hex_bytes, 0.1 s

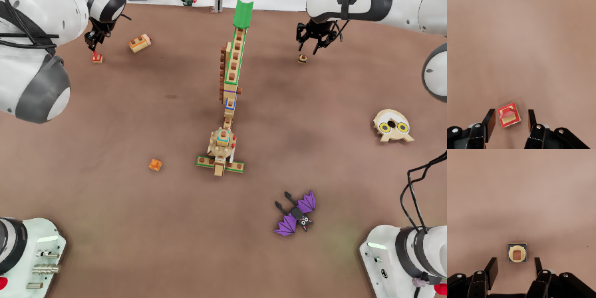R 353 728 710, 0 100 0, 96 0 -27, 52. L -456 723 707, -56 83 1, 35 22 91, 46. Camera 790, 3 93 37, 100 -3 0

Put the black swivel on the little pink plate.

8008008008008008006A58217E37FC77878296C7E3
